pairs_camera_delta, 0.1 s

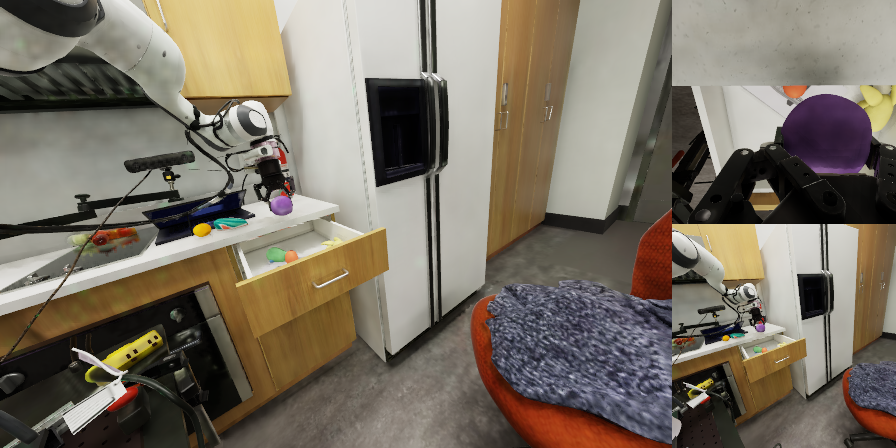R -195 -60 764, 25 95 18, 85 -30 43, 69. Camera 355, -16 -94 -31

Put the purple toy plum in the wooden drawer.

position x=+28 y=+9 z=-29 rotation rx=+1.3 ry=-2.2 rz=+1.5 grip=-40
